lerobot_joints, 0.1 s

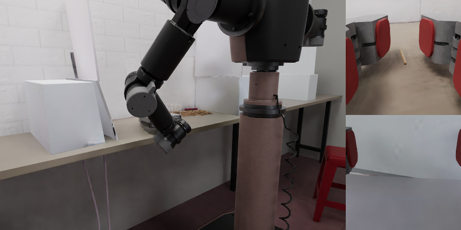R joints 1 117 -74 84 -47 -148 -113, 420 -416 311, 31 1 -95, -95 0 -31, 106. L joints 58 72 26 -62 65 75 -144, 534 167 31, 96 -25 -9, -25 -97 -2, 36. Camera -456 808 258, 76 -62 -19, -64 -77 0
{"right_j1.pos": 0.7, "right_j2.pos": 116.9, "right_j3.pos": -73.5, "right_j4.pos": 84.0, "right_j5.pos": -47.3, "right_j6.pos": -147.9, "right_j7.pos": -113.4, "right_grip.pos": 100, "left_j1.pos": 57.5, "left_j2.pos": 71.6, "left_j3.pos": 26.3, "left_j4.pos": -62.2, "left_j5.pos": 65.3, "left_j6.pos": 74.6, "left_j7.pos": -144.3, "left_grip.pos": 34}

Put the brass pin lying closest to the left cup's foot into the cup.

{"right_j1.pos": 0.3, "right_j2.pos": 116.8, "right_j3.pos": -73.7, "right_j4.pos": 84.6, "right_j5.pos": -47.6, "right_j6.pos": -148.0, "right_j7.pos": -113.9, "right_grip.pos": 100, "left_j1.pos": 57.6, "left_j2.pos": 71.8, "left_j3.pos": 26.4, "left_j4.pos": -61.8, "left_j5.pos": 65.2, "left_j6.pos": 74.6, "left_j7.pos": -144.4, "left_grip.pos": 36}
